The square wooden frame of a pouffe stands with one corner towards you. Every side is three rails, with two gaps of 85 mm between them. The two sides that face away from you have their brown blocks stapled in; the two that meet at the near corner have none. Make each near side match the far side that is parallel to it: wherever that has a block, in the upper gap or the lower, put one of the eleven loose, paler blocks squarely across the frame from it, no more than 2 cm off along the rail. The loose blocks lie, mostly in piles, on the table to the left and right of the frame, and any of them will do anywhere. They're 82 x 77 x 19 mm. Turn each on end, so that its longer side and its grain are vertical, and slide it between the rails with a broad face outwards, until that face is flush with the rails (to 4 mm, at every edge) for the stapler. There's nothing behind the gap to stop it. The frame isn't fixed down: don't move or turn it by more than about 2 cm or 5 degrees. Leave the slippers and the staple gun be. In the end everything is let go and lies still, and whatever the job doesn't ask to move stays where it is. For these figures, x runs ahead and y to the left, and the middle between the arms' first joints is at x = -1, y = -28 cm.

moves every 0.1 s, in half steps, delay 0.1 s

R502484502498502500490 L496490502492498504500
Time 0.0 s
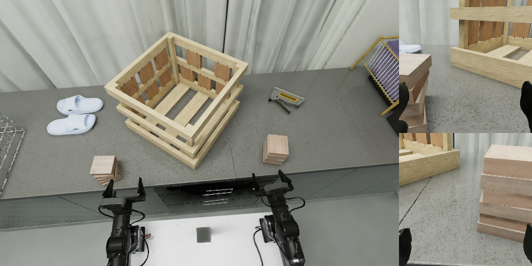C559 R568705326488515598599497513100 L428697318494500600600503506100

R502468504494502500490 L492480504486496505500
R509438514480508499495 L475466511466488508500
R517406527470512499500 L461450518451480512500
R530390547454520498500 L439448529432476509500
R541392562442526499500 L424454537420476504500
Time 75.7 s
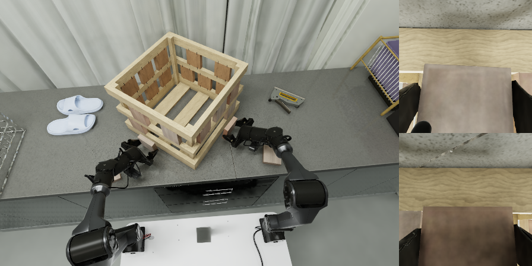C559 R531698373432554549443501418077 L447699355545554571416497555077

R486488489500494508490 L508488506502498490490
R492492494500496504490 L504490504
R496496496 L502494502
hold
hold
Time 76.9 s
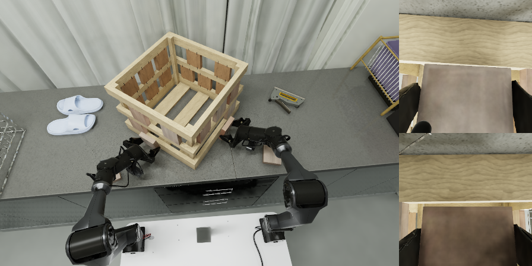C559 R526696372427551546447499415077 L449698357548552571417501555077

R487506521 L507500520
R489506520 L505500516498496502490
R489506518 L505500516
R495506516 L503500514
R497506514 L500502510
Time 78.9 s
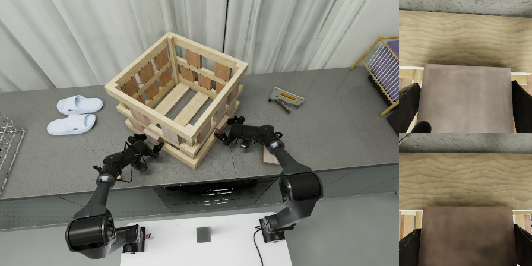C559 R522699376428551547446501416077 L452700362546552572416500554077

R502504500 L498504496
R502504500 L500504496
R502504500 L500504498
R502504500 L500504498
R502504500
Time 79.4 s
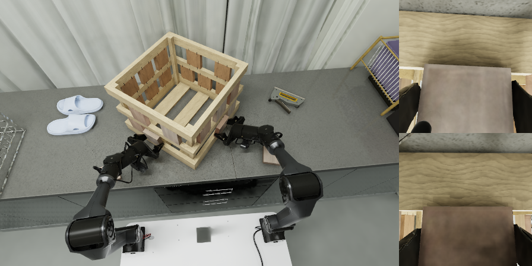C559 R522699376428551547446501416077 L451700362546552572416500554077

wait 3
R500502502
R498502502 L502502500
R496502504 L504502504
R494502506 L504502506
R490502508 L506500508
R488500507 L508500510
R488500507 L508500510
R490500508 L508500510
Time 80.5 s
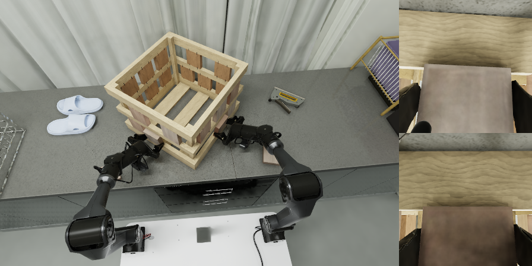C559 R521699377429551548444500417077 L452700362546552572415500553077

R490502506498496494490 L505500512496502504490
R490502506494496490490 L505502512492502506490
R488502505493496486490 L507502514488500509490
R488504505491496484490 L505502514486500509490
R492504504493498488490 L503502512490500508490
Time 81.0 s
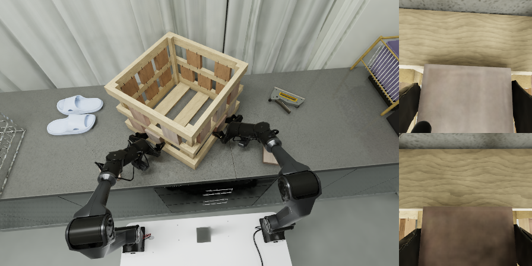C559 R520699378431556546444500417077 L453700363544557569416500554077

R494504502496498494490 L500502510496500504490
R496502502 L500502510
R496502502 L500502510
R496502502 L500502508
R496502502 L500502508
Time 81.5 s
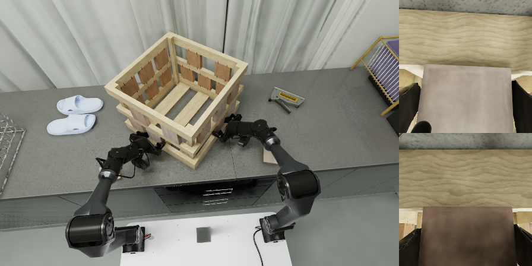C559 R519699378433559545444500417077 L453700364544560567416500554077

R496502502 L498502506
L498500504
L498500502
L498502504
L498502502
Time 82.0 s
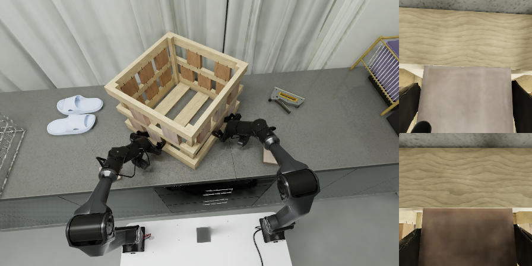C559 R519699378433559545445501416077 L454700364544560567416500555077

R500502498500498498514 L498502502500498500514
R500502498500498498514 L498502500498498500514
R500500498500500500510 L500500500500500500510
R502488500 L498488500
R500486500 L500486500
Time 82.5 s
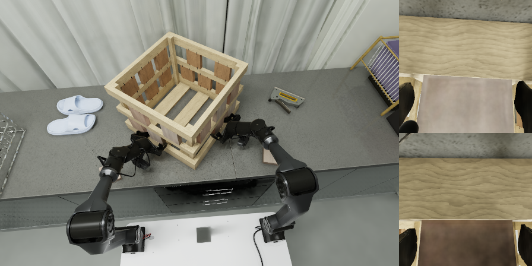C559 R519702378434561543446500416090 L454702364544562566416501555090

R500486498 L500486500
R500486498 L498488500
R512486491 L491488488
R527488481 L481490473
R543492474513492489500 L468494462507506516500
R555496472523486475500 L462496456513516531500
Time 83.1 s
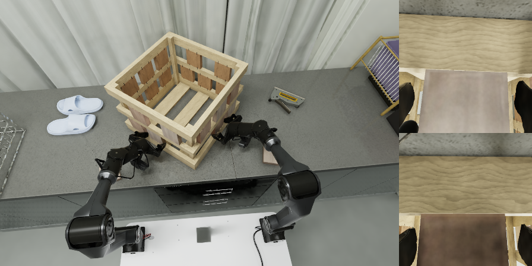C559 R521700376433560543446501416090 L452700362543560568416498554090

R569498469538476454500 L448500454521528557500
R582502464547468438500 L436504451527536575500
R592506462549464426500 L428506451528540587500
R598510462552462422500 L422508450526542591500
R602512465548462420500 L418508452520542595500
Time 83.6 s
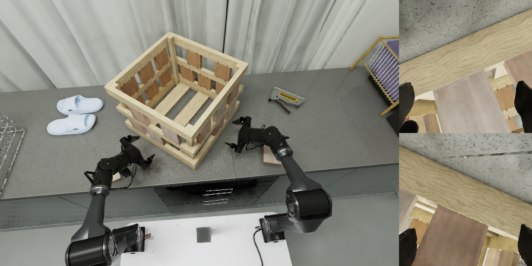C559 R534698367445568549471540413090 L441698352531564570440456567090

R604514467546460416500 L414510454516540597500
R605514471542460414500 L412512456510540599500
R605516473540460412500 L410514458506542598500
R607516475536460410500 L408516458498544598500
R609516479532460407500 L406518460491544600500
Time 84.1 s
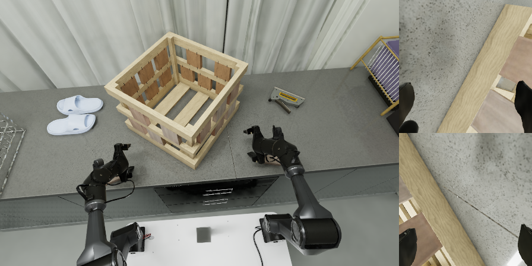C559 R552699356466576556527565429090 L426698342510569571502428570090

R611518483528458405500 L406520460485546599500
R609518485524456405500 L406522462480548597500
R605522487516452403500 L410526464472554593500
R601524491510450402500 L413530466466556591500
R586528498504452412500 L425532475464556578500
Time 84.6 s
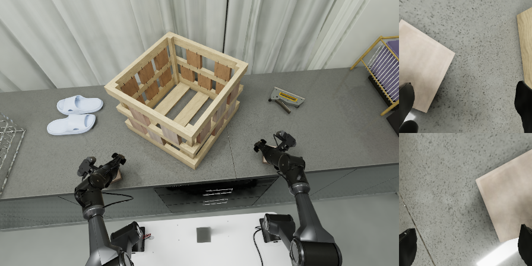C559 R570703347492580559580541456090 L411702333490577563565457562090

R570530505498454422500 L435536483463552566500
R549524514497462442500 L450534494470540549500
R535520520498470458500 L462530500476530535500
R523512525501482474500 L470518505487518523500
R519508527503490482500 L478510509493510516500
